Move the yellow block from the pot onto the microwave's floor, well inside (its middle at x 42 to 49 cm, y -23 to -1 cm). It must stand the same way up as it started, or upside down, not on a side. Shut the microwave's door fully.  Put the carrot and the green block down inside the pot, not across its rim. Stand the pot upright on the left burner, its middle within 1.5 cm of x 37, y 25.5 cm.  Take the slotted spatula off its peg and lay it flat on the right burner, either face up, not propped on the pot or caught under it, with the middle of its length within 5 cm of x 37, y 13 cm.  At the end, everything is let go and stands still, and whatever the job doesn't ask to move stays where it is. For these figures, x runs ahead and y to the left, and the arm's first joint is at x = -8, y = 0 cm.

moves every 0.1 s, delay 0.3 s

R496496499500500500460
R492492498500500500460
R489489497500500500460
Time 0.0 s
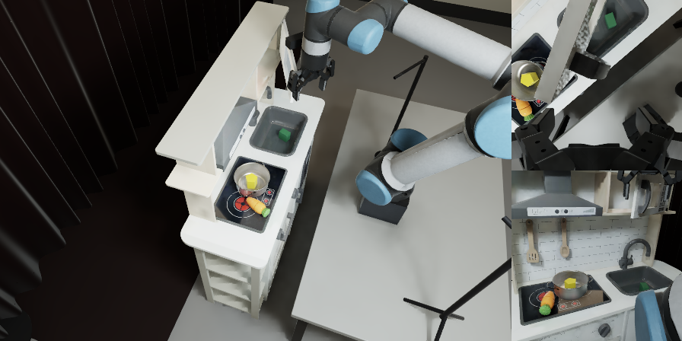C552 R538692470501600501587499549085

R490491497500500500460
R490491497499500500460
R490491496499500500460
R489489496499500500473
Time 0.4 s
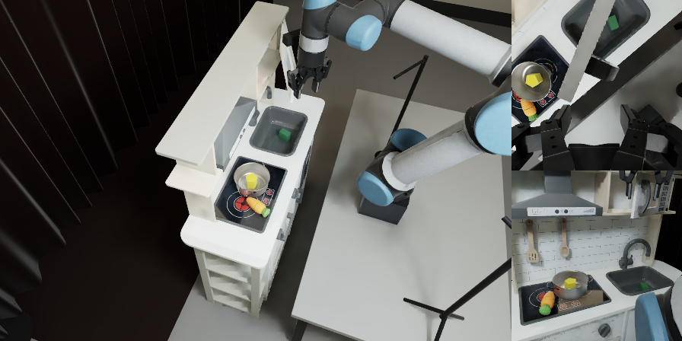C552 R535689469500600501587499549042

R490490496500500500488
R489490497
R489490496
R489490497
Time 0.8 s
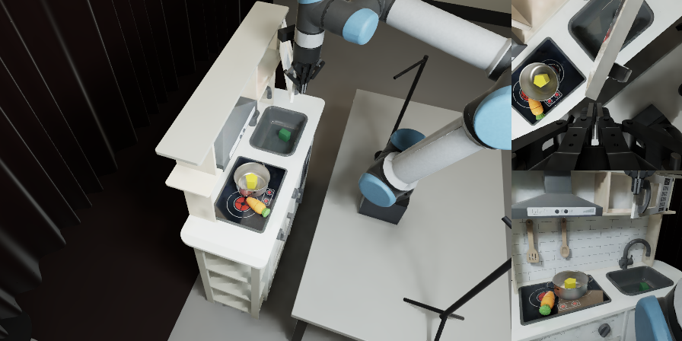C552 R532685468500600501587500549002

R489490497
R489491499
R488491499
R488493502
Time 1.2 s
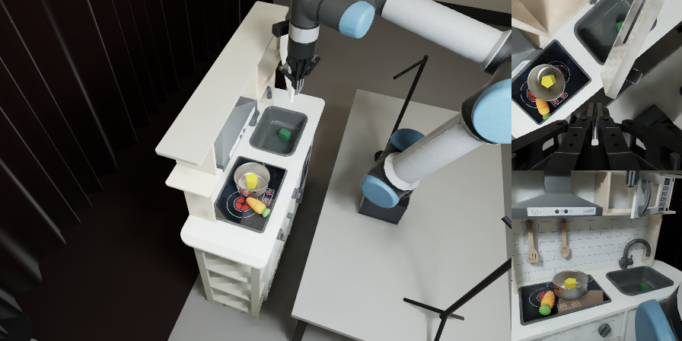C552 R527681468500600501587500549001

R487494503
R488495507
R489496509
R493498512
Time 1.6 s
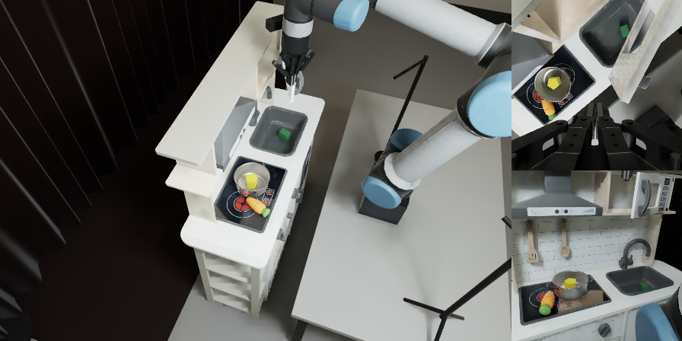C552 R523678468500600501587500549001

R496500514
R499501516
R500501516
R503501516
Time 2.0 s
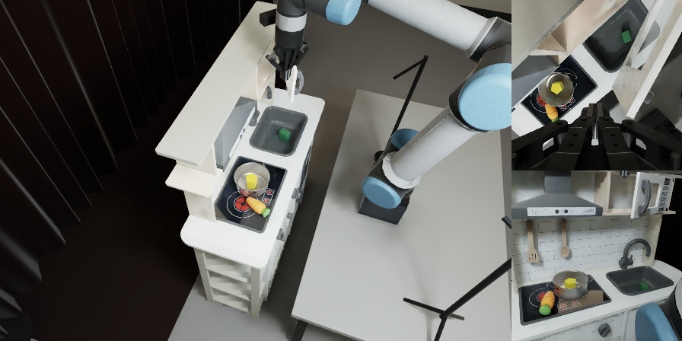C552 R520676472500600501587500549001

R504501516
R506501516
R506501515501500501499
R508501514502500501499
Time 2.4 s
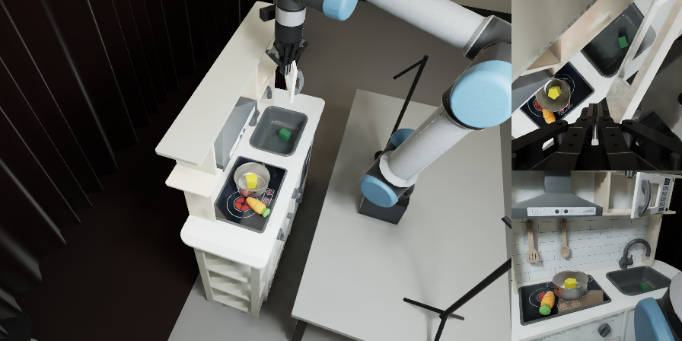C552 R520676478500600501587500549001

R509501514503500502499
R510501513504500502499
R510502513505500503499
R510502513505500503499
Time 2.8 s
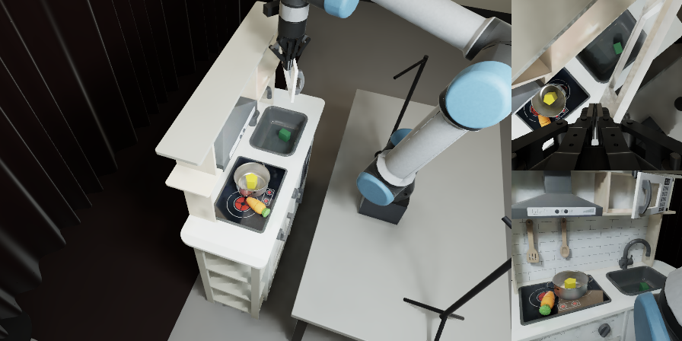C552 R523676483498600503587500549001

R510502514505500503499
R510501513505499503499
R511501513505499503499
R511501513505500503499
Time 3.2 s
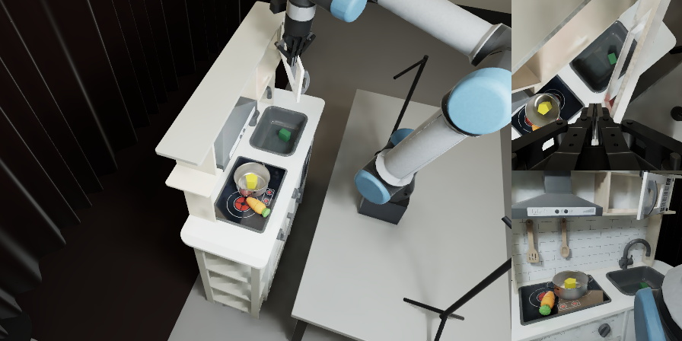C552 R526676489494599509587500549001

R511502513505500503499
R510502512506500502499
R511502512505500502499
R511502512505500503499
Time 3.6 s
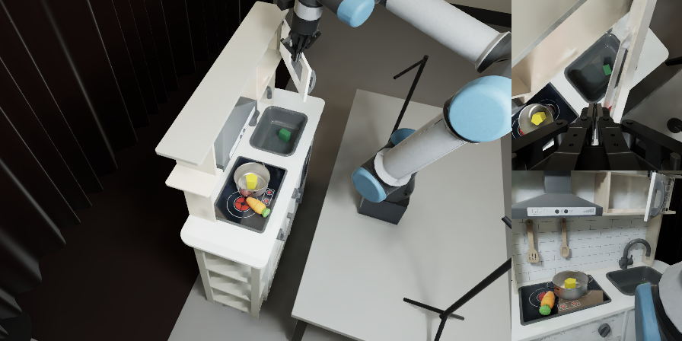C552 R529676493490598516587501550001

R511502513505500503499
R511502512505500503499
R511502512505500503499
R511502512505500503499
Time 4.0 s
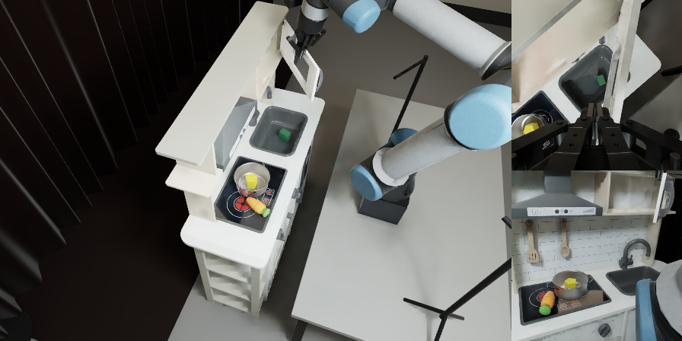C552 R533676498486596523587500550001

R511502512505499503499
R511502512505500503499
R511502512505500503499
R511502512505500503499
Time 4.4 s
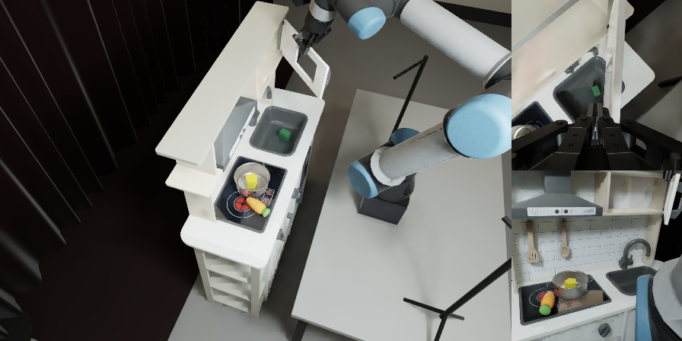C552 R536676502483594529587500550001

R511502512505499503499
R512503511505500503499
R511503511505500503499
R511503511505500503499
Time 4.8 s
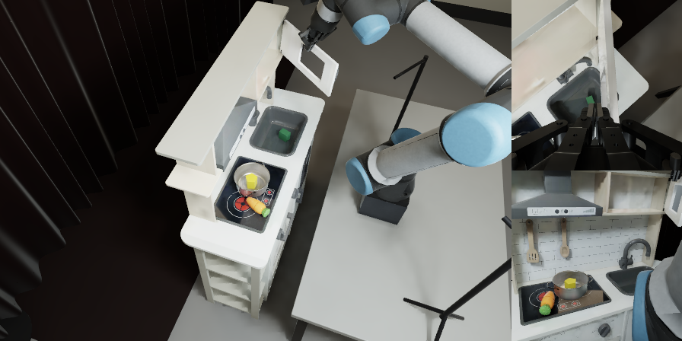C552 R540676507479591535587500550001

R511502512505499503499
R511503512505500502499
R511503511505500502499
R511503511504500503499
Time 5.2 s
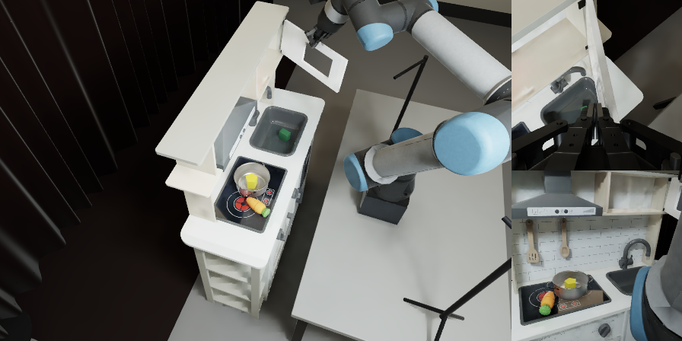C552 R544676511476588541586500550001

R512503511504500503499
R511503512504500503499
R511503511505500502499
R507502507503500502499
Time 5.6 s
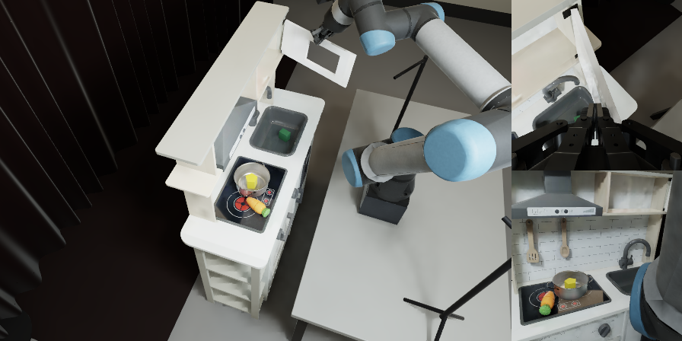C552 R548676516472584547586500551001

R507502506502500501540
R506502506502500502540
R507502507503499502540
R504497500502500501538
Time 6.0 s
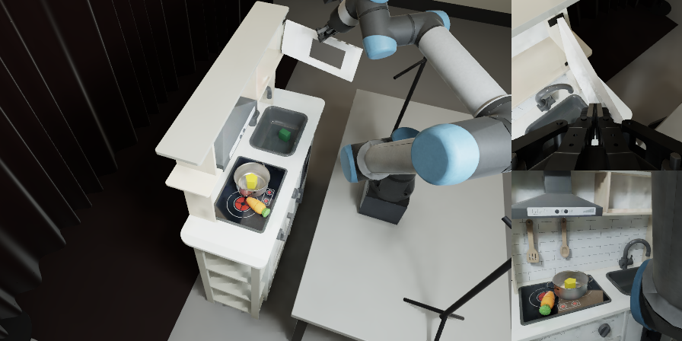C552 R551676520470581551586500550002

R501493495500500500526
R500489490500500500514
R499488490
R499487490
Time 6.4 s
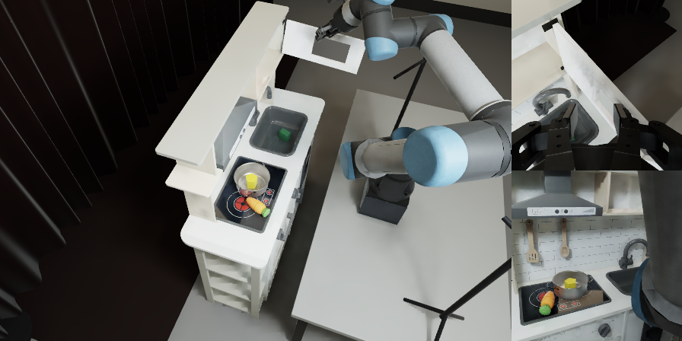C552 R553675521469579553586500550051

R498488491
R499493493
R500497496
hold
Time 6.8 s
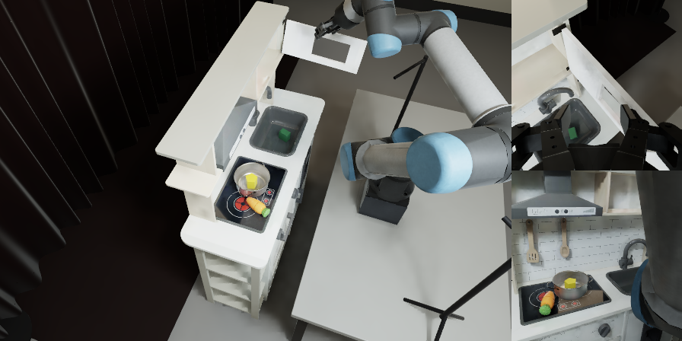C552 R552670518469579553586500551053

hold
hold
hold
R497503499
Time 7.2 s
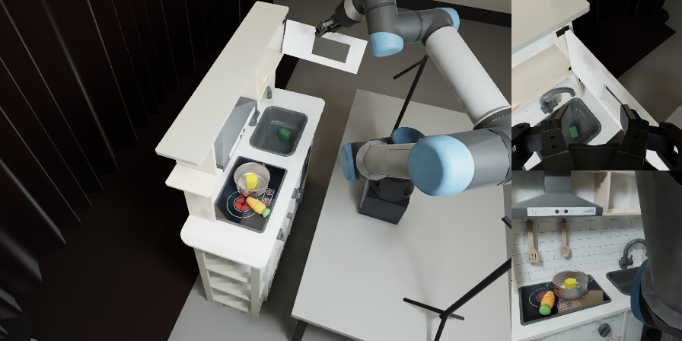C552 R552669517469579553586500551053

R490510498498499500500
R478521496497497500500
R467533492496495499500
R456544485496493499500
R449554476495492498500
R443562464494491498500
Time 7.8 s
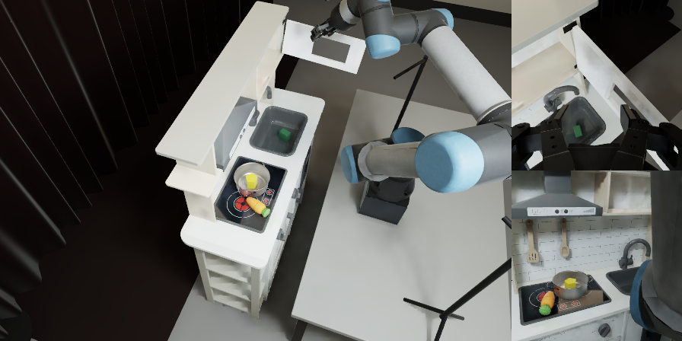C552 R546675515467580550584501554053

R442567451495491497500
R444571438496490497500
R450573427497490497500
R459573418497490497500
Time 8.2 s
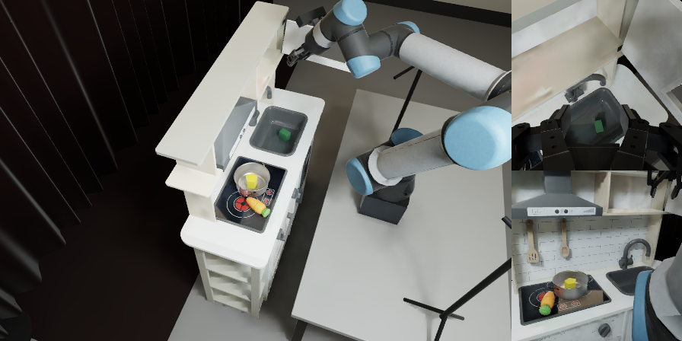C552 R526695504464583542578503562053

R471571412498490497500
R484566410499490497500
R495560414500491497500
R504552421500492498500
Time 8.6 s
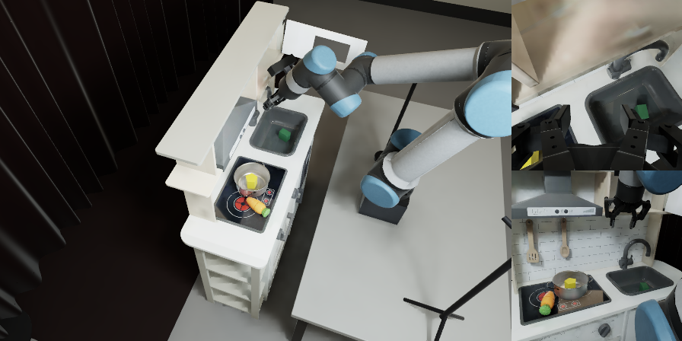C552 R511717480462585535571503571053

R511545432500493498500
R514536444500494499500
R514527459501495499500
R510517475501497500500
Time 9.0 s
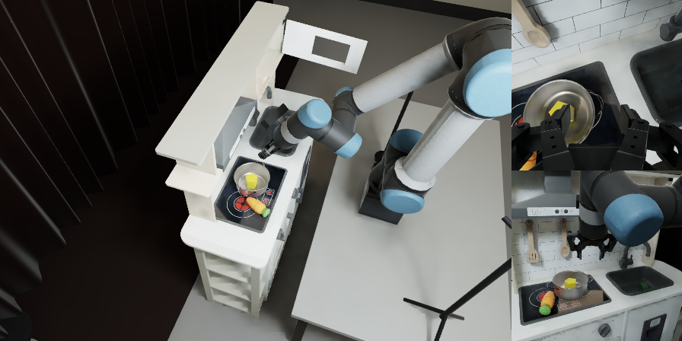C552 R509740446460586530561501579053

R506508490
R502503497
R502502500
R501502500
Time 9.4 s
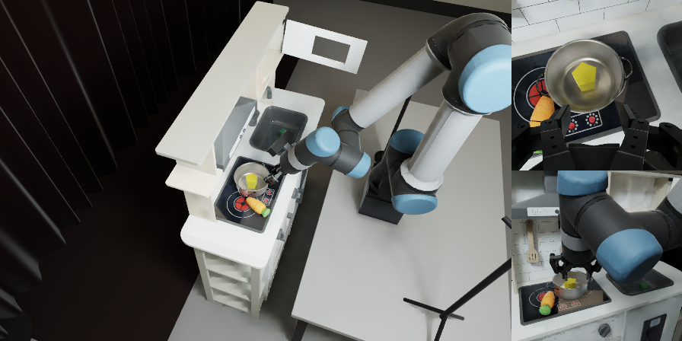C552 R512746436459586529558500582053

R501502500
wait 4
R497503502500496499500
R494505503500492500500
R490507505500488500500
R489507505500487500500
R489508506500487499500
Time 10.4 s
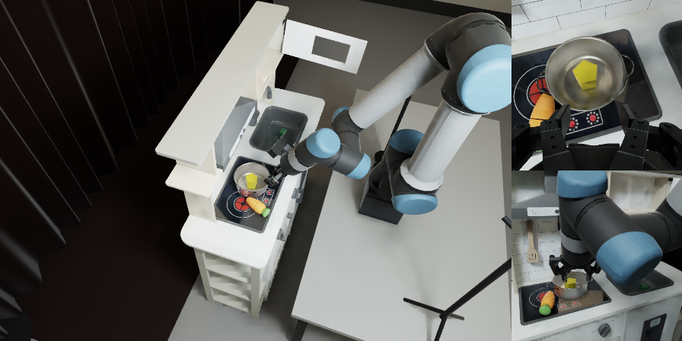C552 R512747435458586528556500583053

R489508506500487500500
R489508506500487500500
R489508506500486500500
R489508505500486499500
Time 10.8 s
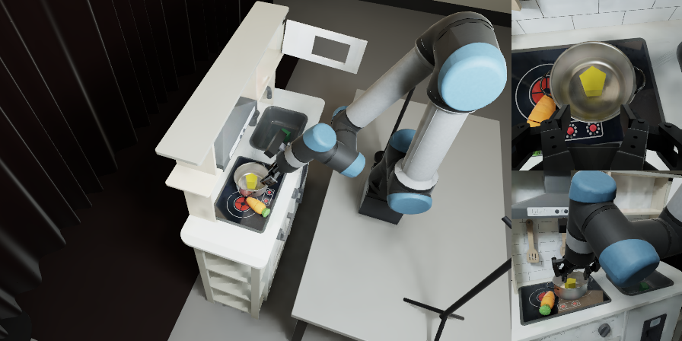C552 R508750438454587520540500592053

R488507506500487500500
R488507505500488500500
R488508506500488500500
R489509505500490500500
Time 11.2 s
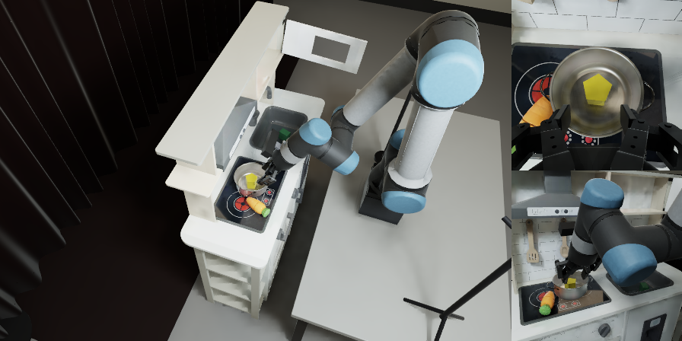C552 R504753439452587512523500597053

R489509505500492500500
R491510504500495500500
R491511504500496500500
R493511504
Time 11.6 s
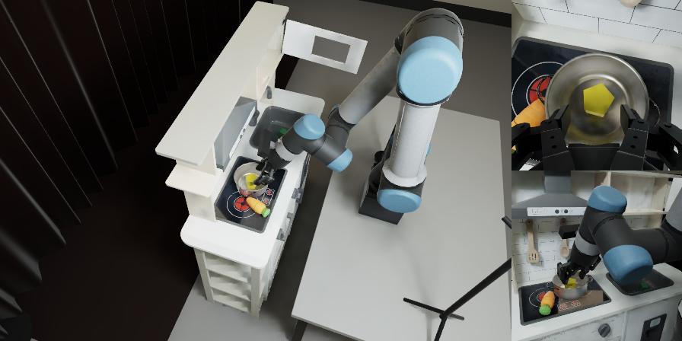C552 R500756441451587505511500599053

R493510503
R495507502
R496505501
R498501501500500501460
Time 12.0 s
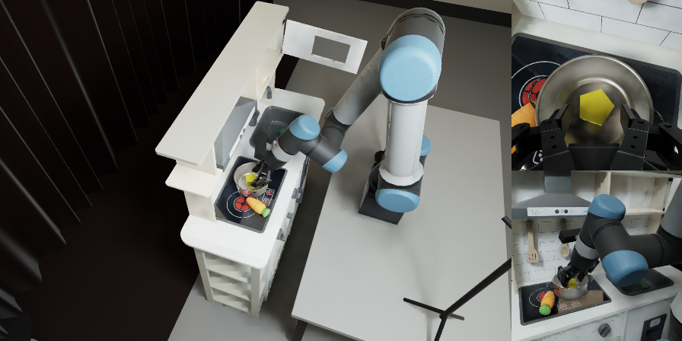C552 R498760442451587504507500600053

R499499501500500501460
R499498501500500500460
R499498500500500500464
R499498500500500500464
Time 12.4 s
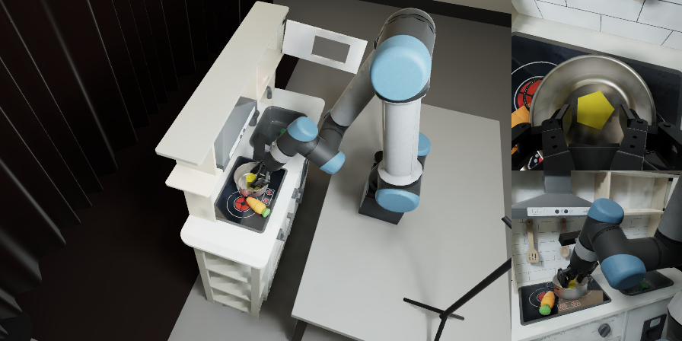C552 R497761442450587504507500600044

R500498500500500500464
R500494500
R500489500
R500486500
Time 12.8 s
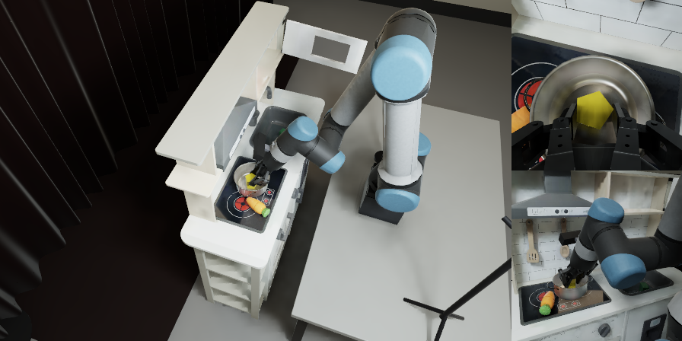C552 R497761442450587503507500600036

R500485500
R501484500
R502484499
R503484499
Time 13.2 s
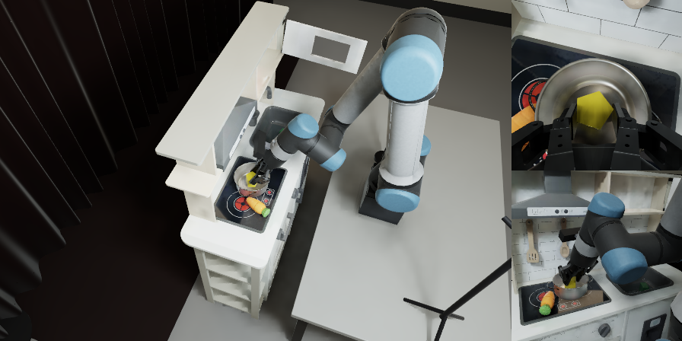C552 R497758442451587503507500600036

R503485499
R504485499
R504485499
R504485499
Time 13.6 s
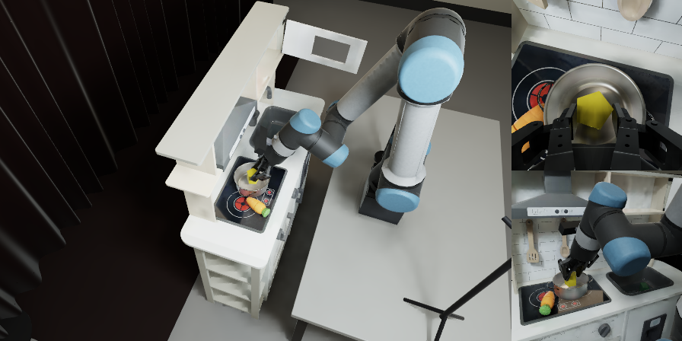C552 R498753442451587503507500600036

R504485499
R502490499
R501494500
R499498501
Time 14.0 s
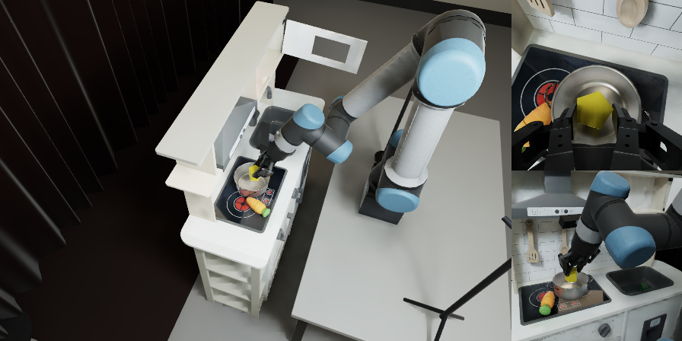C552 R500748441451587503507500600036

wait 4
R500495506500501501490
R501482522501503501490
R504465543502505502490
R510448561504506503490
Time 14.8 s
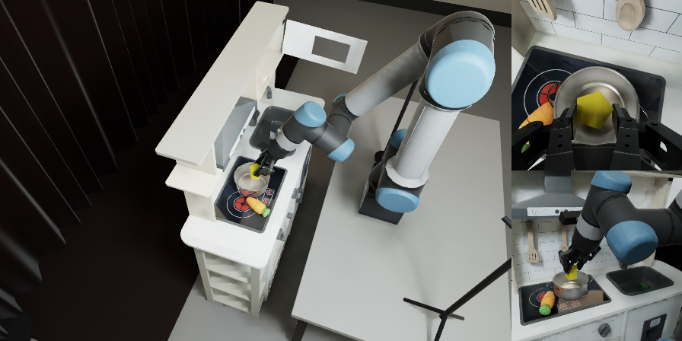C552 R500746441450587504507500600036

R520438569505507504490
R530434569506508504490
R537436562506509503490
R539444550506508503490
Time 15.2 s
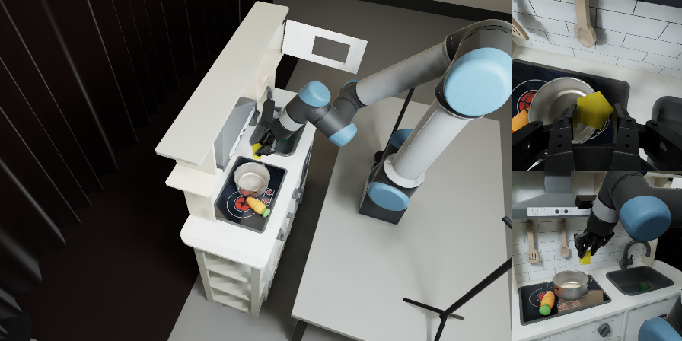C552 R504730461448585511515497599036

R535456535505506502490
R524472520503504501490
R510487508
R502496502
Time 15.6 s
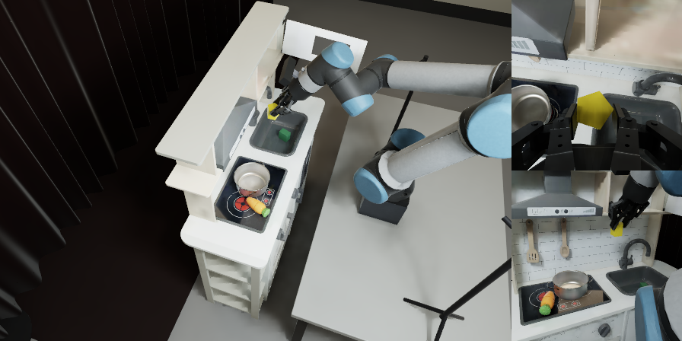C552 R517709480447582522525490596036

hold
hold
hold
R496492510499501503490
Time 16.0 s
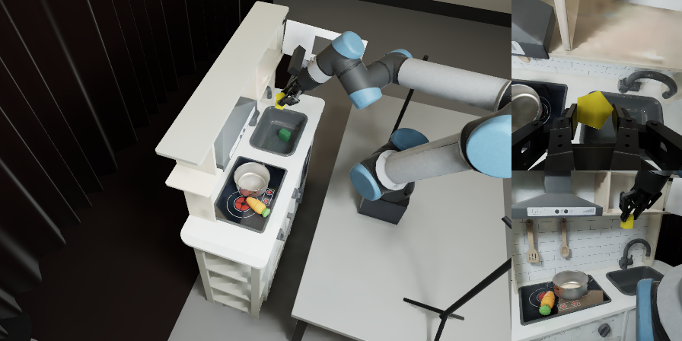C552 R520706482447582523526489596036

R488473531496504510490
R484455552494506516490
R487457550495506514490
R494477528498503507490
R498495507
hold
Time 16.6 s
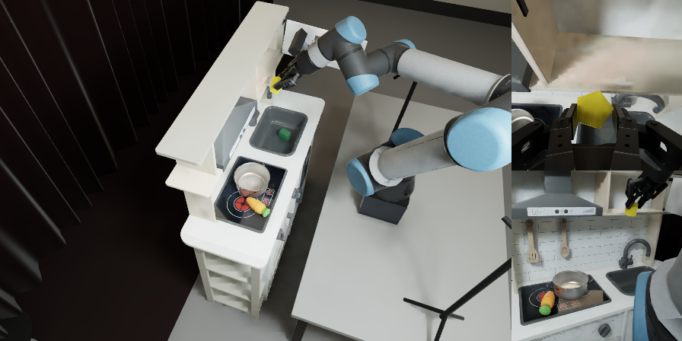C552 R516696494438575523532498595036

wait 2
R496502501
R491502503
R487502505
R485501505
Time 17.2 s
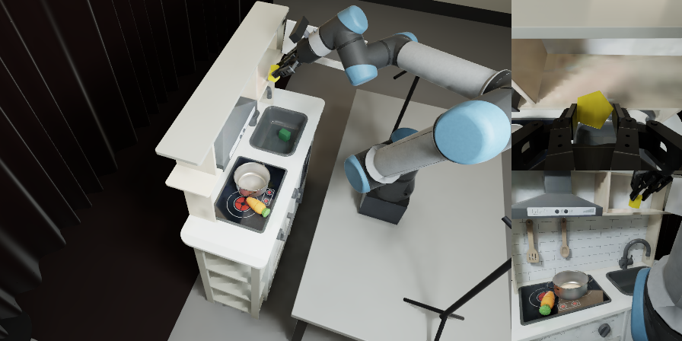C552 R515692498436573523534500594036

R485501505
R484501505
R485501506
R484501506
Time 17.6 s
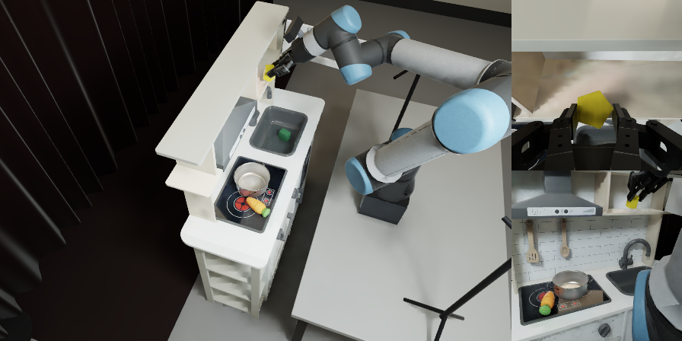C552 R511693500436573523534500594036

R486502505
R487503504
R490505503
R491506503
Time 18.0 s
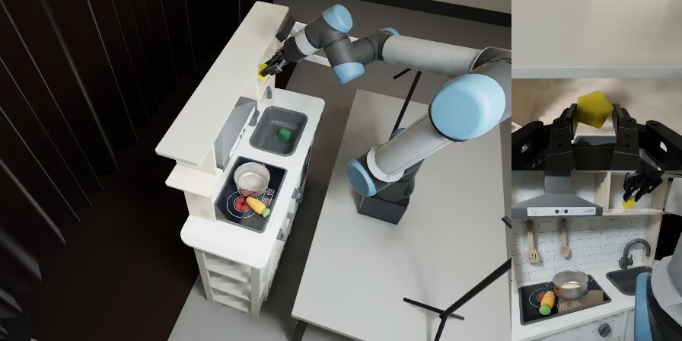C552 R505694502436573523534500594036

R494505502
R497503501
R499501501500500500520
R499501501500500500520
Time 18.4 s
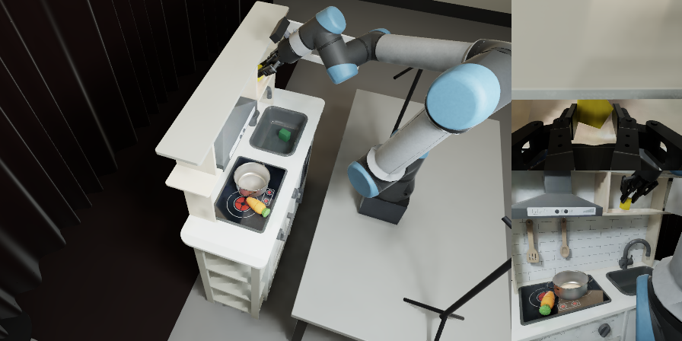C552 R502696503436573523533500594036

R499501500500500500520
R499500500500500501514
hold
hold
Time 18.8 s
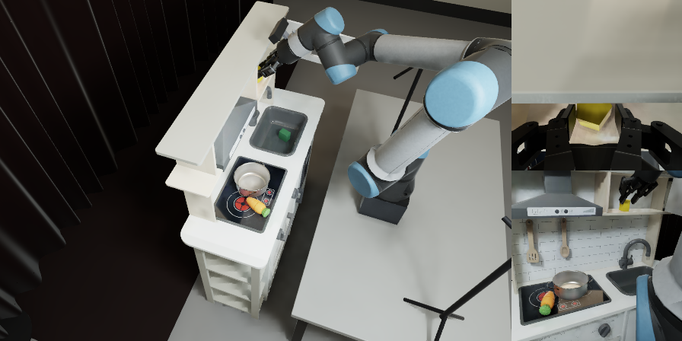C552 R501696503436573523534500594054

R504498499
R507495498
R510492496
R511491496
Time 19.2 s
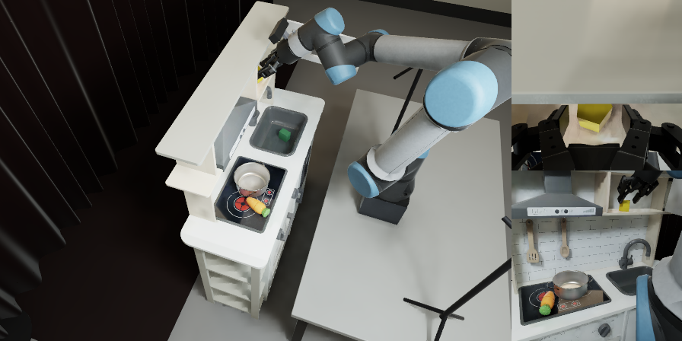C552 R501696503436573523533500594056

R512490496
R512489496
R511489496
R511488496
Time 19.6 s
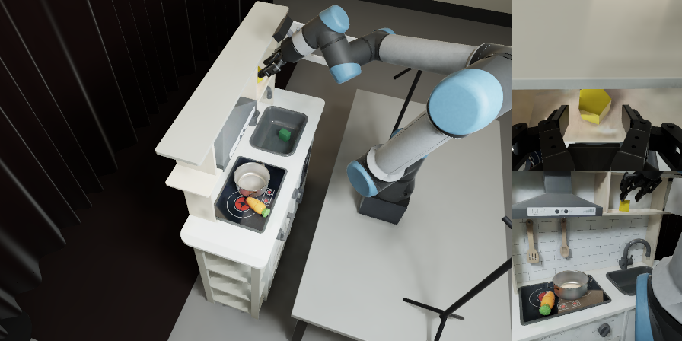C552 R505693502436573523534500594056

R510487496
R510486497
R510486498500500499500
R510486498
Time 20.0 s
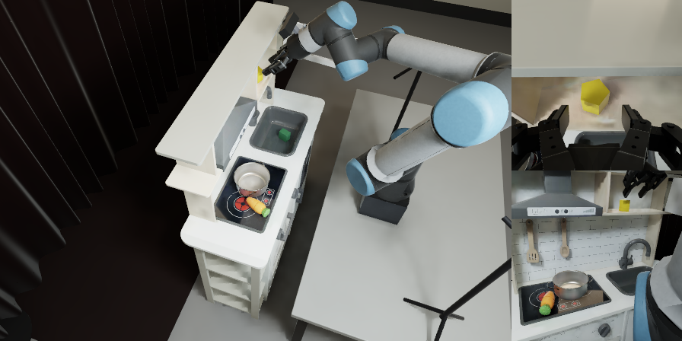C552 R509690500436573523534500594056

R509485498500500497500
R509485499499500497500
R508484501499500495500
R508485501498500494500
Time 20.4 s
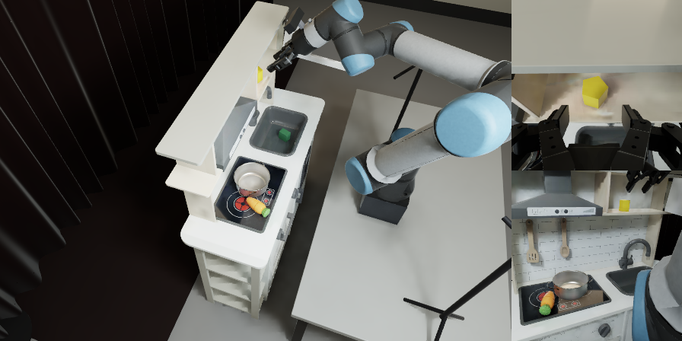C552 R513685499437575522534500594056

R508484502498500493500
R508485501498500493500
R505490501499499496500
R502495500
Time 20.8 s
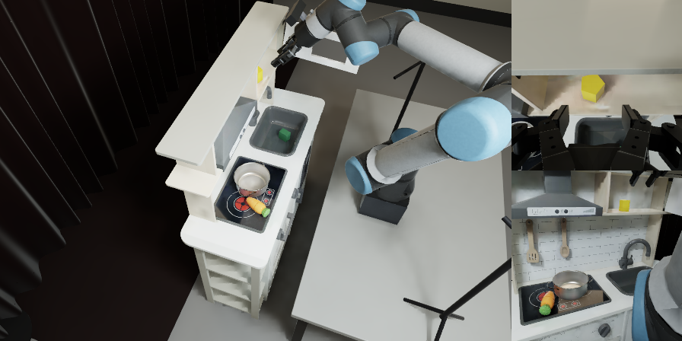C552 R515681499442579521534500594056

R500499501
hold
hold
hold
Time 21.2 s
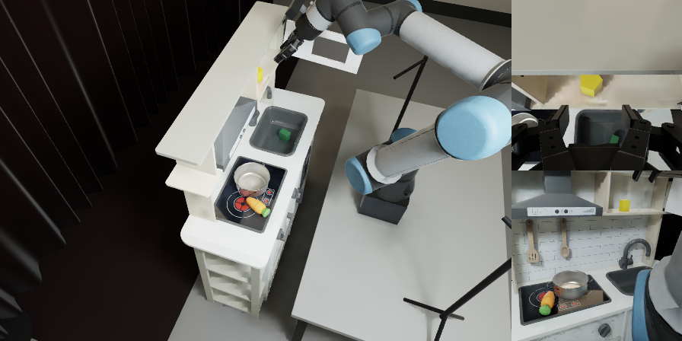C552 R517678499446582519533500594056

hold
R502497508500501499500
R511492528500501496500
R525486556500501492500
R541480578499501489500
R555477587497501488500
R565477585496500489500
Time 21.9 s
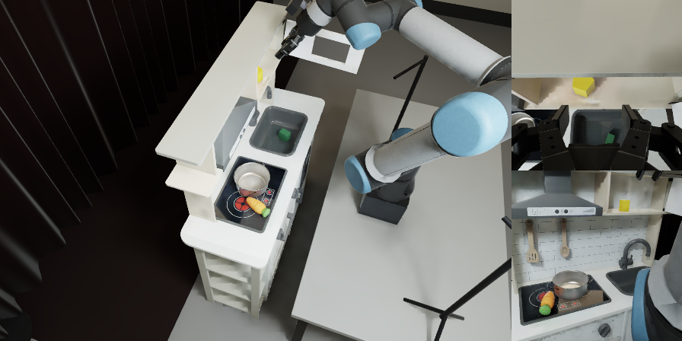C552 R521675508450584519534499594056

R568479574495499491500
R561483557495499494500
R542489535496500496500
R519496516
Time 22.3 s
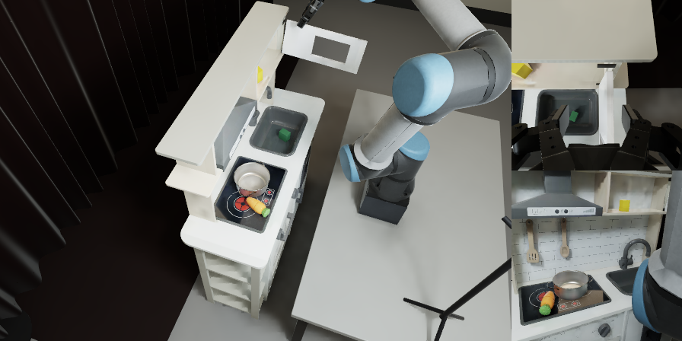C552 R542667539462591516534498594056

R504500504
hold
hold
hold
